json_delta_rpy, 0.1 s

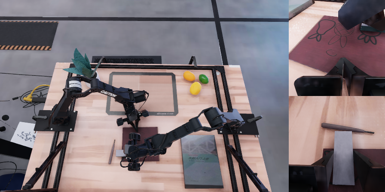R -174 104 29, -1 69 -72, 100 2 0, 33. L -47 52 18, -77 -30 -56, -35 94 -3, 0. Camera -311 10 1001, 43 0 -90, 2 -100 1

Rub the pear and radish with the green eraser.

{"right": {"position": {"x": -0.4, "y": 4.0, "z": -0.1}, "rotation": {"roll": 0.4, "pitch": 0.0, "yaw": 0.1}, "grip": 0.00}, "left": {"position": {"x": 0.2, "y": 0.1, "z": 0.4}}}
